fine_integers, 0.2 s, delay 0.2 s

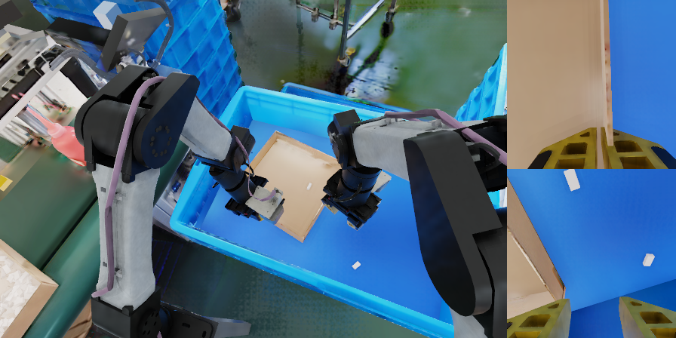R 306 -41 114, -17 4 -99, -46 -89 4, 33. L 290 141 38, -14 -44 -89, -96 29 1, 2. Camera 80 -20 744, 40 28 -87, 30 -94 -16
30638,-4086,11358,-30349,7512,2694,3264,28976,14117,3819,16307,-21847,3820,247

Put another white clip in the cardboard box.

24072,-9332,7241,-28892,9449,4124,3350,28979,14105,3812,16307,-21847,3818,156
